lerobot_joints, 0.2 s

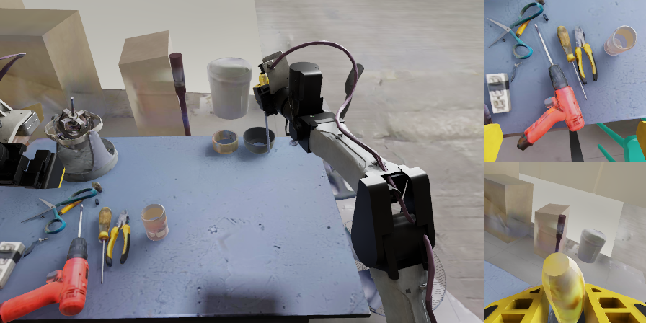R joints 20 136 126 4 -8 -13, 646 -47 304, 88 47 -10, 48 -85 21, 23. L joints 13 77 97 -83 7 11, 275 351 308, 45 -2 -89, 0 -100 2, 94. Camera -118 -51 709, 76 6 -65, 8 -100 0
{"right_j1.pos": 20.4, "right_j2.pos": 135.5, "right_j3.pos": 125.7, "right_j4.pos": 3.8, "right_j5.pos": -7.5, "right_j6.pos": -13.0, "right_grip.pos": 24, "left_j1.pos": 12.7, "left_j2.pos": 77.4, "left_j3.pos": 96.6, "left_j4.pos": -83.4, "left_j5.pos": 6.9, "left_j6.pos": 10.7, "left_grip.pos": 100}

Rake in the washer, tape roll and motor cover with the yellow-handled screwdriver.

{"right_j1.pos": 19.4, "right_j2.pos": 136.6, "right_j3.pos": 128.2, "right_j4.pos": 13.9, "right_j5.pos": -4.2, "right_j6.pos": -5.6, "right_grip.pos": 0, "left_j1.pos": 12.7, "left_j2.pos": 77.4, "left_j3.pos": 96.6, "left_j4.pos": -83.4, "left_j5.pos": 6.9, "left_j6.pos": 10.7, "left_grip.pos": 100}
